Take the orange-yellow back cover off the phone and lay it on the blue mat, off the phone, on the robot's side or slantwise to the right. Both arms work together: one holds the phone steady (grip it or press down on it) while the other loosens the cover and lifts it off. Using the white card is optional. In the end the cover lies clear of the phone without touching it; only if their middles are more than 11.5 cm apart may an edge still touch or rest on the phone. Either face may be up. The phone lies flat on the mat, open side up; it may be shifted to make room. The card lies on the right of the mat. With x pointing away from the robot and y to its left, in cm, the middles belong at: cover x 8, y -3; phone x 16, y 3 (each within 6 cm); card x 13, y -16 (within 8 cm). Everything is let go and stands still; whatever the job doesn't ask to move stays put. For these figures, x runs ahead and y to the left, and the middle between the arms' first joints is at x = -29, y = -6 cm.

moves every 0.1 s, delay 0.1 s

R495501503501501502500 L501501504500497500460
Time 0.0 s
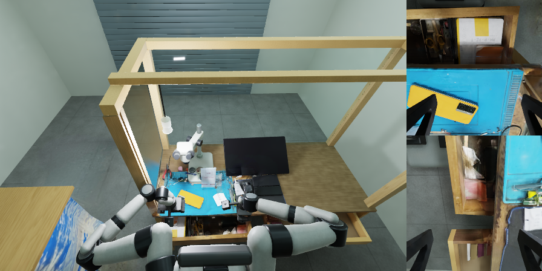C547 R549758352500600495499505600089e605669304 L458754353500600500400500497089e400696292

R489501506501502505500 L501502508500495500460
R486502507502503506500 L501502509500493500463e501493506
R485502507502503506500 L501502510501493501483e500488507
R484503506501502506500e496501508 L501499512502494500500
R484502507501502506500e495499509 L500500513501494500500
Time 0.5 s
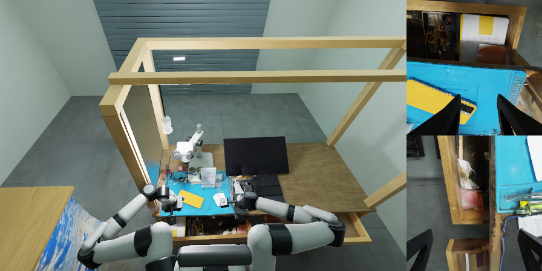C547 R543758354491600497503504600089e605671305 L458756357499600500401499487038e400695294

R490500508502502504500 L502501508500495500500
R489499509503502504500 L502501508501495500500e500487506
R487501508502502505500 L501501509501494501500e500483507
R485503507501503506500 L498499513502494501500
R486504507501503506500e496503507 L498499514502493501500
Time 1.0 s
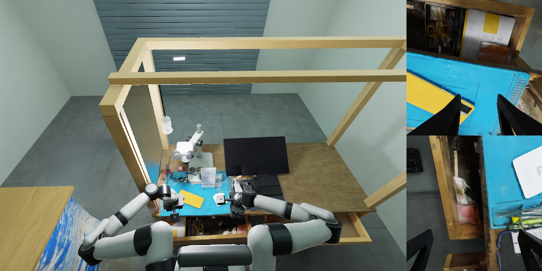C547 R537759357483598500507502600089e604673307 L459758360500600499403499477038e401693297

R486504508502503506500e496501507 L502501511501493500500
R486502508502502505500 L502502511501494500500e502492507
R489500507502501504500 L501502508501496500500e502487507
R489501508502502505500 L500498511502495500500
R488504506501503505500 L500497513502494500500
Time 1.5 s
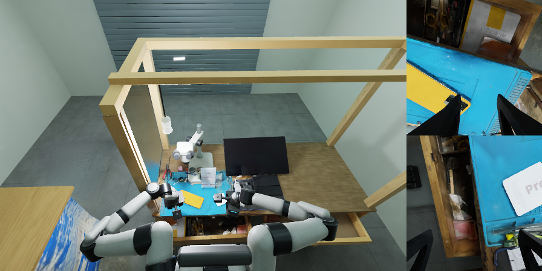C547 R532760360474597503510500599089e602675310 L459759364500600499405500468038e402692299

R486504507501503506500 L500502511501493500500
R485503507501503506500 L502503510501494500500e503496507
R486504508502503506500e496505506 L501503510500494501500e503494507
R486504508502503506500e496504506 L501500512501493500500
R490503505501502504500 L502497512502495500500
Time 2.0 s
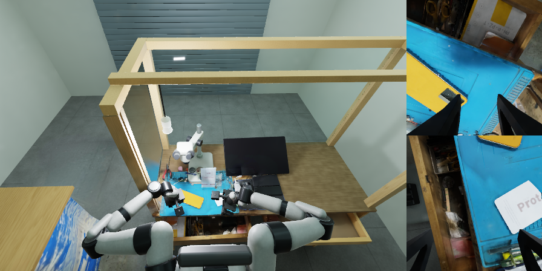C547 R525762363465593506515499599089e602679311 L459761368500600498410499457038e403692301

R489502506501502504500 L502501509501496500500
R488503508501503505500 L502502510501494500500
R486504507501503506500 L501503510501493500500e503497506
R485505507502503506500 L501503509501494500500e503495506
R485505507502503506500 L501502511501494500500
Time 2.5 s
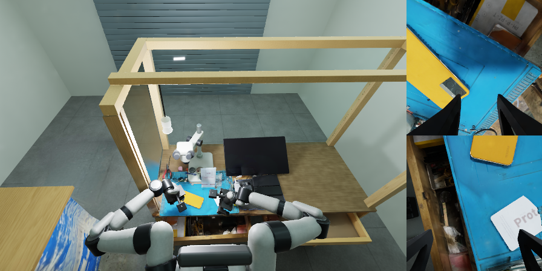C547 R519762366457590510519498598089e601683313 L459763371500600498415499448038e404693303

R486505507501503506500 L503501512501494500500
R490503505501503505500 L502500509501495500500
R490504506501503505500 L501501508501495500500
R488505506501503506500 L500503509501494501500e503497506
R485505507501503506500 L500504509501494501500e504497507
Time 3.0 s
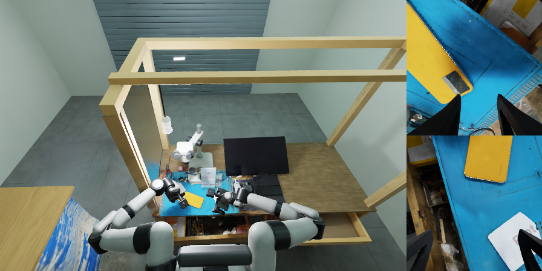C547 R513764369450585514523498597089e600688314 L460765375500600499421499439038e406694305

R485506506501503506500 L502502511501494500500
R485505507502503506500 L503501512501494499500
R486506507502503506500 L502502511501494500500
R490504505501502504500 L501501509501495500500
R490504505501503505500 L500501509501495500500e503496506
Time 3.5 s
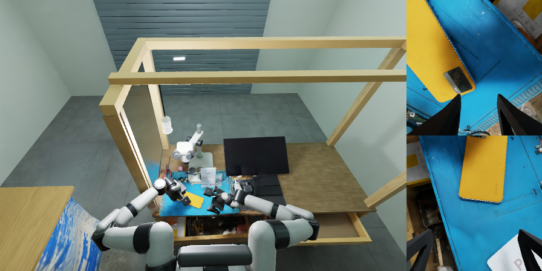C547 R507767371443580518527498596089e598695315 L461767379500600499427500432038e408695308

R489505507501503505500 L500502509501494500500e504496506
R488508506501503506500 L501501511502494500500
R488506506501503505500 L504502509501495499500
R490505506501503505500 L503502508501495500500
R491504506501502504500 L502502508501495500500
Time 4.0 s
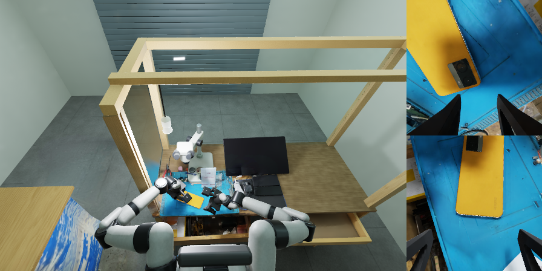C547 R502769374437574522531499595089e596700315 L460769383500600500434499425038e409695310

R492505505501502504500 L502502507501496500500
R492504505501502503500 L501502506500497500500e503496505
R494503504501502502500 L501501504500498500500e503493505
R495503504501502502500 L502499505501497499500
R496503505 L503498507502496499500
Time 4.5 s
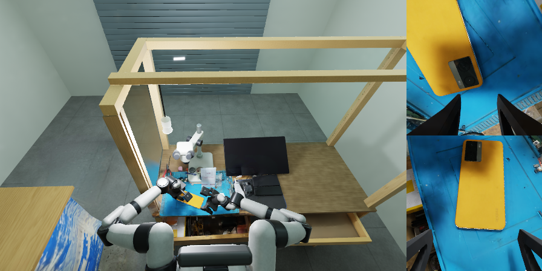C547 R498770375433571523533500594089e594704315 L460770384499600499439498421038e411695311

R496504505501502502500 L503500506501496499500
R496503505 L502500505501497499500
R496504504 L502500504501497500500
R497503504501501501500 L502501504501497500500
R496503504 L502501504500497499500e503496504
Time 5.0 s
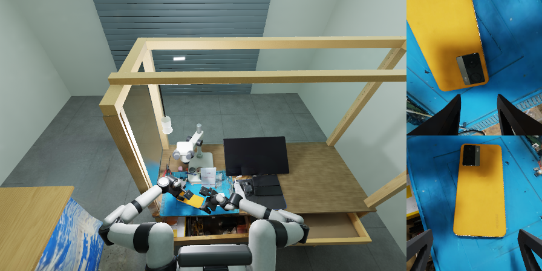C547 R496772376432569524535501594089e593706315 L460771386499600500443499418038e411696312

R497503504501501501500 L501501504500497500500e502495504
R497503504502501501500 L501499505501497500500
R497503505502502501500 L503498506502497499500
R497504505 L502499505501497499500
R496503504501501501500 L501500505501497500500
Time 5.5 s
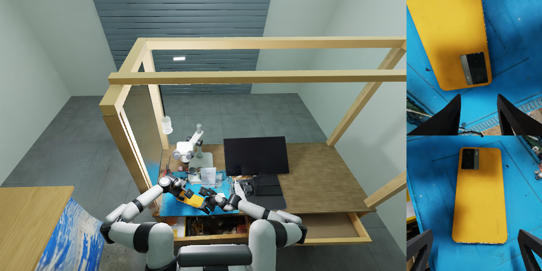C547 R494773376431568526536501593089e592708315 L460772387499600499448499415038e412695313

R496502504501501502500 L502501504501497500500
R498502504 L502500503
R500502503 L501500502
R500500503
hold
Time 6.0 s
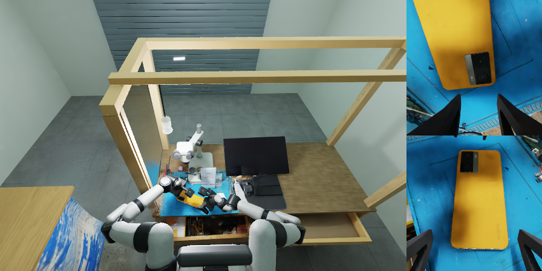C547 R493774377430566527536501593089e591710315 L460772388499600500450499413038e413696314

hold
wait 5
R499506501 L500500500500497500500
R498511503 L501500500500494500500
R497514502499501500500 L502500500500491499500
R497514502 L504500499499490499500
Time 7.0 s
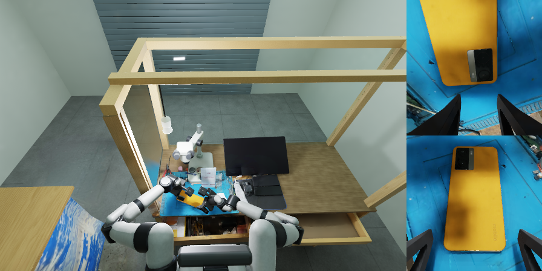C547 R493777379431567528538501593089e589712315 L460772389499600501458500409038e413697314

R497511500 L504500498499490499500
R499509500 L504500498499490499500
R499505499 L504500497499490499500
R499504499 L504501496499490500500e503498503
R499502499499500501493 L505501495498490499500e503497504
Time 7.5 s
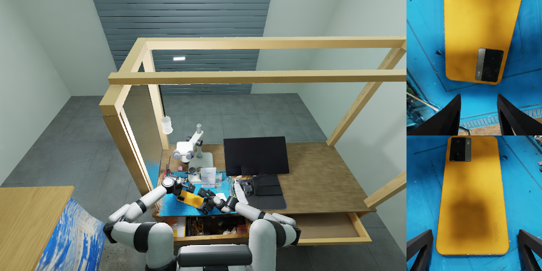C547 R493781379431566528538500592089e588714315 L460773389499600501476500403038e414698315

R499500499499500501493 L504499498499490499500
R499500498499499501486 L501497502500491500500
R499500498499499500486 L501497501500493500500
R499500499499500500486 L503497500500495499500
R500500499500500500486 L501498500500496499500
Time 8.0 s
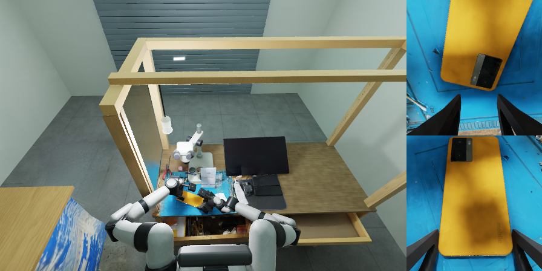C547 R493782379430566528538501592075e588714315 L460773388499600500491500400038e415698316

R500498501500497500493 L503500499
R500495503500495500493 L503502499
R501496507500493500493 L503504498
R501496511501493500490 L502504499
R501495512501493500490 L501504499e501497502
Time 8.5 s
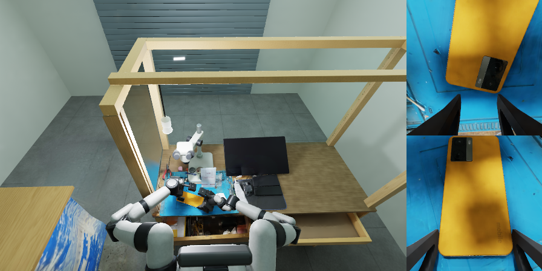C547 R493781380428566521530503595075e587713317 L461774388500600500492500400038e415699316

R500495510501495500490 L501504499e501496502
R499495510502495500490 L501502500
R498495510502495500490 L502501500
R499495510501495500490 L502501499
R499495509501495501490 L502502499
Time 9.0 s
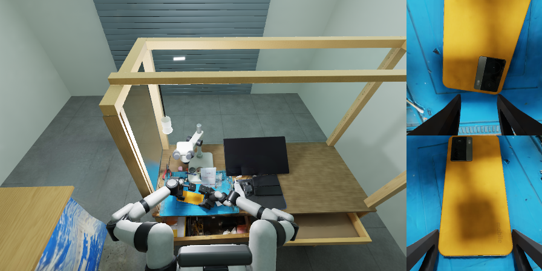C547 R494781384427567515522503597075e586712319 L460775389500600500493500400038e416699316

R499496508502496501490 L501503499
R498496507502496501490 L501502499
R498495506 L502502498
R499496506501498500490 L502502498
R498497506501497500490 L502503498
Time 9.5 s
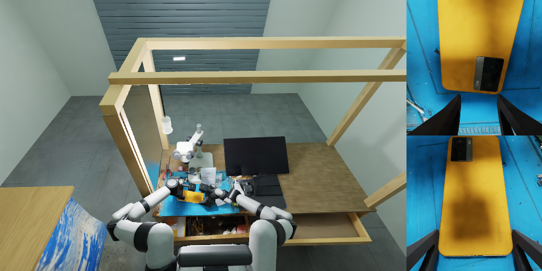C547 R494782386426566511517503598075e584711321 L460776389500600501493501400038e416699316

R498497507501496500490 L502503498
R499497507501496500490 L502504498
R500498507501496500490 L502504498
R500498506502497500490 L502503498
R500500505501497500490 L502503498
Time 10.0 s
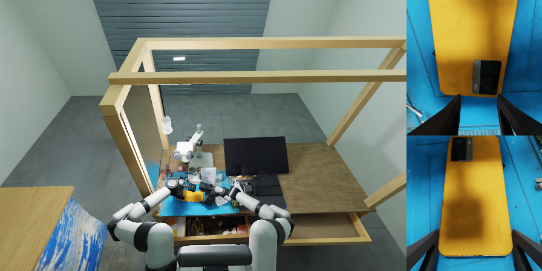C547 R494782388426566507512502599075e582711323 L460777389500600500494500400038e416699316

R499501504501496500490 L502503499
R500502504501497500490 L501503499
R500502502 L501502499
L501501499
hold
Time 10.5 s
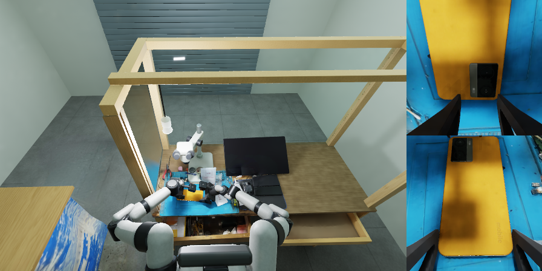C547 R493782390425566505508501600075e581712323 L461778389500600500494500400038e416700316

hold
hold
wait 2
L500502499
L501504498500499500500
L500505498
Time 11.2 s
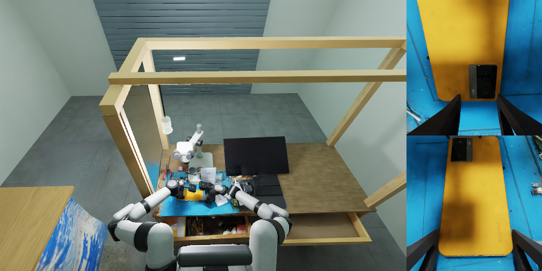C547 R493782390425566505508501600075e581712324 L461778388500600500493500400038e417700316

L500506498499498501500
L499503500
L500503500
L500503500
L499503500
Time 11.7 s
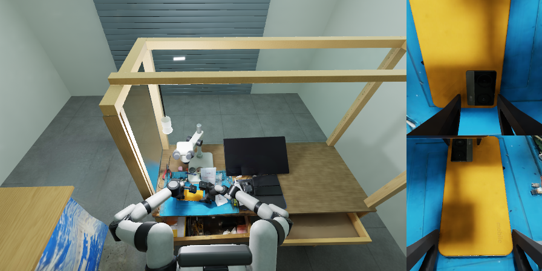C547 R493782390425566505508501600075e581712324 L461781388500600499494499400038e417701317

L499503500
L500503501
L499502501
L499502500
L499502500
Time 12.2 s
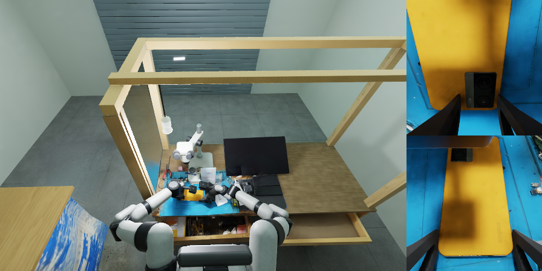C547 R493782390425566505508500600075e581712324 L461781388500600499494499400038e417702317

L499502500
L499502500
L499502500
hold
L499502500
R500499500500500500505 L499502500500500500495
L499502500500500500495
L499502499500499500490
L499502498499499500490
L499502499499500500490
L499502499499500500490
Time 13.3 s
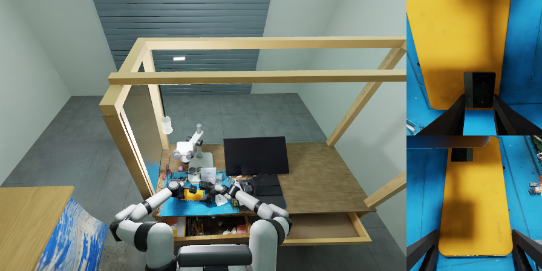C547 R493782390425566506508500600075e581712324 L461781388500600500494500400028e417702317

L498500499500499500495
L498497499500499500495
L499495499500499500495
L500494499500500500505
L500493500
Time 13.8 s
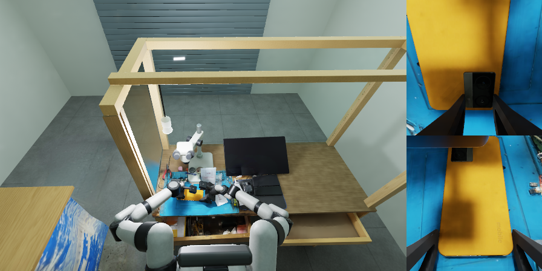C547 R493782390425566506508501600075e581712324 L461781388500600500494500400028e417702317

R500500500500500500514 L500492500
R500500500500500500509 L500491501
R500500500500500500506 L500492501
L499492500
L499492498
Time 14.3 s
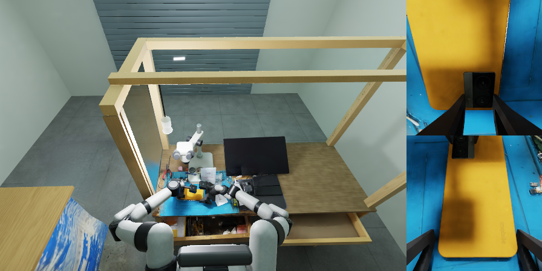C547 R493782390425566506508501600084e581712324 L462779389500600501493500400028e417701317

L498491499
L498493499
L498493499
L499492499
L499491500
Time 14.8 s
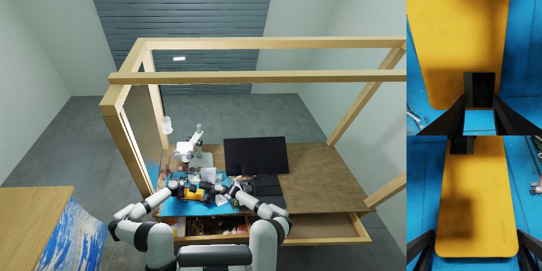C547 R493782390425566506508501600084e581712324 L461777388500600500493500400028e416700316

L499492499
L498494499
L498495499
L498496499
L499496499
L499496499
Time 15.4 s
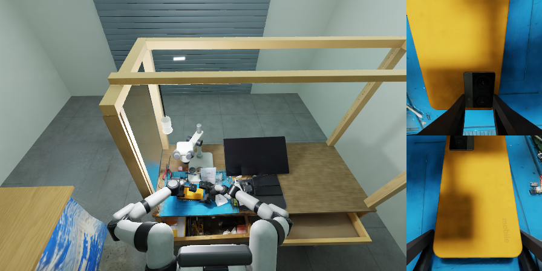C547 R493782390425566505508501600084e581712324 L461776388500600500493500400028e416699316

L499497500
hold
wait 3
R505498499
R511496499
R513496500
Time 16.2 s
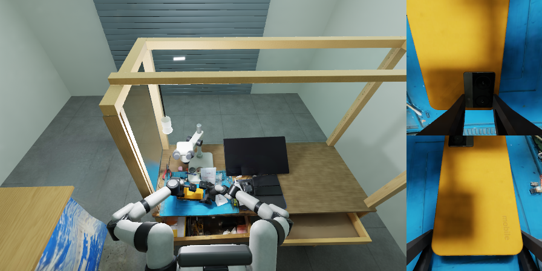C547 R495782390426567506508500600084e582711323 L461776388500600500494500400028e416699316

R513494500
R512491500
R513490500 L500500500500500499500
R514491500
R513490500
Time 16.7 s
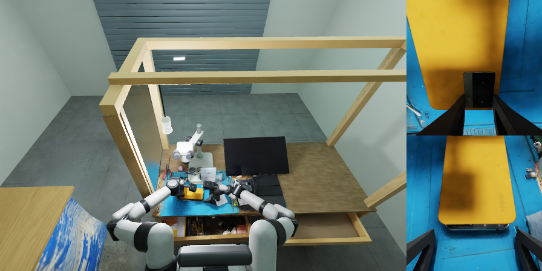C547 R501779389426567505508501600084e587708321 L461776388500600499494499400028e416698316

R512488500 L501501499
R510485500 L501501498
R510484500 L500501497
R510485500 L499501497
R508488501 L502501492
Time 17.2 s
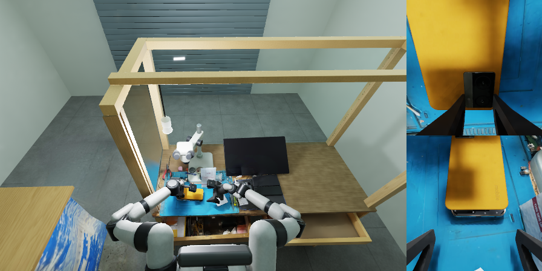C547 R506774388426567505507501600084e591704320 L461775387500600499493499400028e415698316

R505490501 L504501488
R502491500 L505502485499500500500
R502493500 L502502490
R502496501 L503501491
R501498501 L505501489
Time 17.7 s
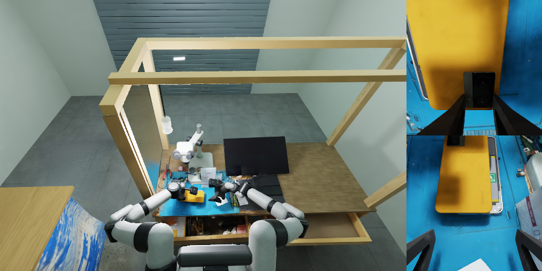C547 R507771388425566505507500600084e592701319 L463775382500600499494499400028e414698314

R501498501 L508502486
R501498501 L507502487
L506501488
R500498501 L504501491
R500498501 L505502492500500500500
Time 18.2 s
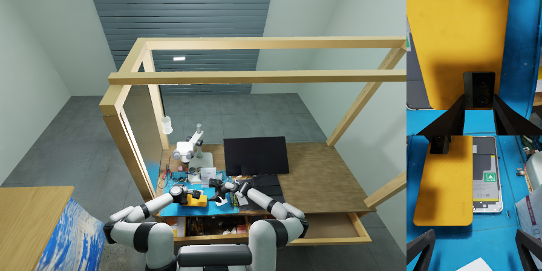C547 R508771388425566505507501600084e592701319 L467775375501600497494498400028e414698313

L506502491
L508502489
L509502488
L508502489
L505502494
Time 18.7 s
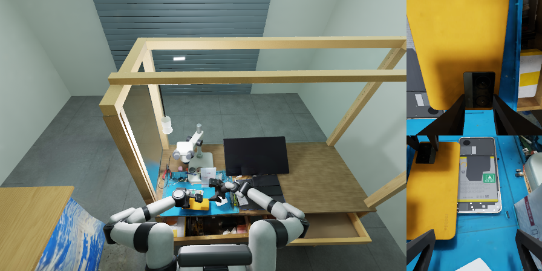C547 R507771388425566505507501600084e593701319 L471776370501600496494497400028e414698313

L505504495
L506506494500500500500
L509508489
L508505494
L506505499
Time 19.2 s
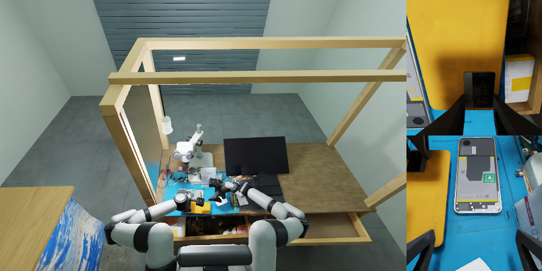C547 R507771388425566505507501600084e593701319 L473778365500600495494495400028e414700312

L503507502
L502509501
L501508501
L502504502501500500514
L503501502501500500512
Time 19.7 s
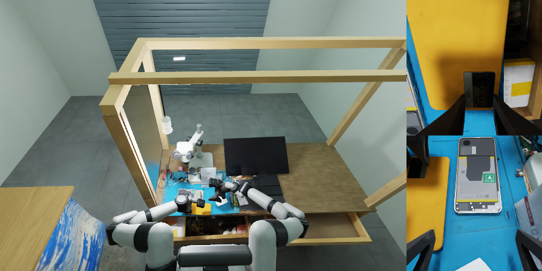C547 R507771388425566505507501600084e593701319 L473781365500600495495495400031e415701312

L502501502501500500508
L501501502
L501501502
hold
hold
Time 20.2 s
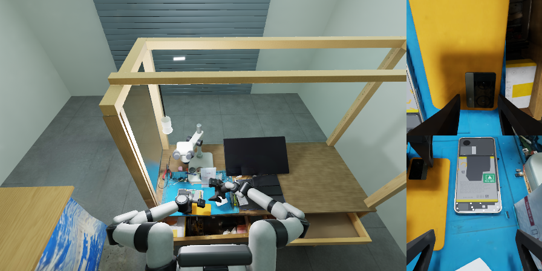C547 R507771388425566505507501600084e593701319 L474781366500600496494496400039e415701313

L500500500
R501495500 L499495500
R502490499 L500490499
R503480498 L498480498
R505474496 L496473498
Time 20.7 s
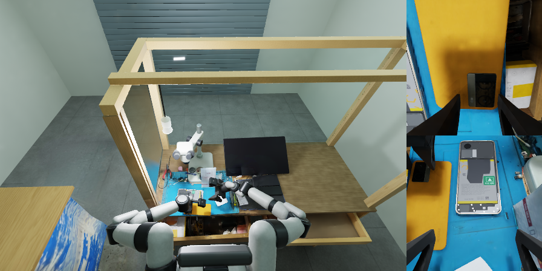C547 R508766387425566505507501600084e594698318 L475777366501600498494498400039e414699313

R506470496 L491470496
R508470496 L490469494
R507475497 L489474493
R505480498 L489480494
R503490499 L492489497
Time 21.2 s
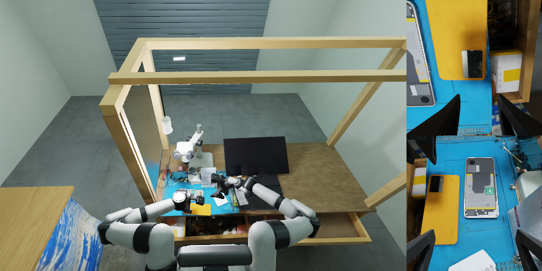C547 R510753385425566505507501600084e598690316 L472765363501600497493497400039e411692311

R502497500 L496495498
L499498498
L499498498
L499498498
L499499498
hold
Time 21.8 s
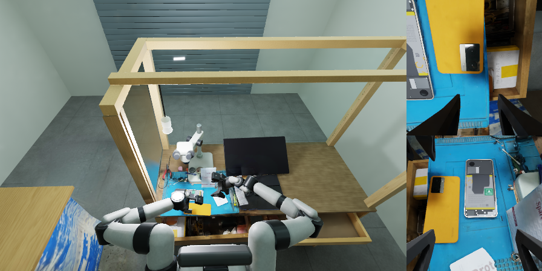C547 R511752386425566505507500600084e599689316 L471764363500600496494496400039e410690310

hold
hold
hold
hold
hold
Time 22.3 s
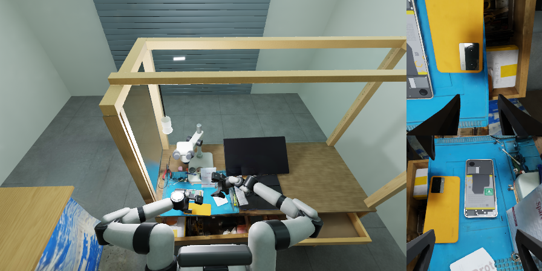C547 R511752386425566505507500600084e599689316 L471764363500600496494496400039e410690310

hold
hold
hold
hold
hold
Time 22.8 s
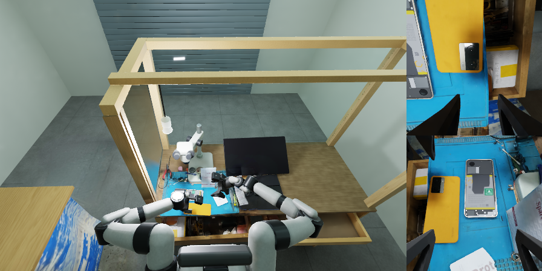C547 R511752386425566505507500600084e599689316 L471764363500600496494496400039e410690310

hold
hold
hold
hold
hold
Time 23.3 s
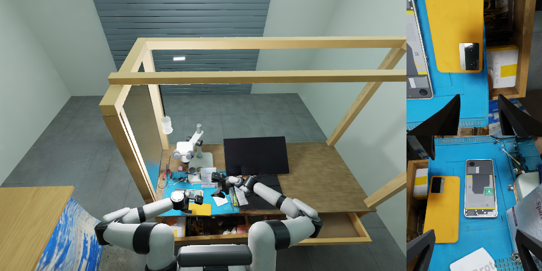C547 R511752386425566505507500600084e599689316 L471764363500600496494496400039e410690310

done
